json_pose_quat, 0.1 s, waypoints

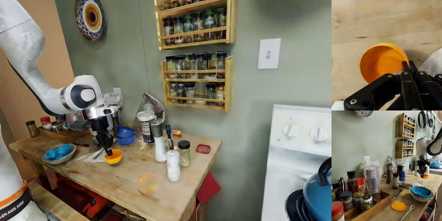R 353 -7 67, -4 -20 -98, 17 96 -20, 5. Camera -53 -612 467, 78 54 -32, 54 -84 -9
{"arm": {"position": [0.353, -0.007, 0.067], "rotation": [0.012, -0.089, -0.991, 0.102], "gripper": 0.005}}

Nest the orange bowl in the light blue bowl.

{"arm": {"position": [0.338, 0.055, 0.109], "rotation": [0.013, -0.087, -0.991, 0.103], "gripper": 0.000}}
